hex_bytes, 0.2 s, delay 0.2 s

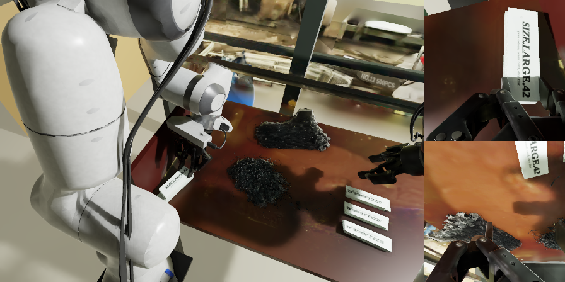R 437 617 445, -41 81 42, -69 2 -72, 72. L -90 698 492, -33 85 -42, -79 0 61, 37. Camera 731, -1 75 66, 100 1 0

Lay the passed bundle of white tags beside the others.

6FF83B86784F7FA8712DC7707827178837FD72FFFF
